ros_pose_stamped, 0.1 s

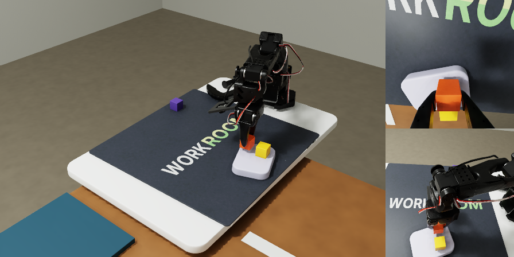R 259 25 50, 0 0 -100, -100 7 0, 23. Camera 1054 290 606, -75 -38 -54, -45 89 0
pose: {position: {x: 0.2593, y: 0.0247, z: 0.0504}, orientation: {x: -0.682, y: 0.732, z: 0.000, w: 0.001}}
gripper: {position: 0.0235}

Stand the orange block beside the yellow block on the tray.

pose: {position: {x: 0.2584, y: 0.0296, z: 0.0448}, orientation: {x: -0.683, y: 0.731, z: 0.000, w: 0.001}}
gripper: {position: 0.0000}
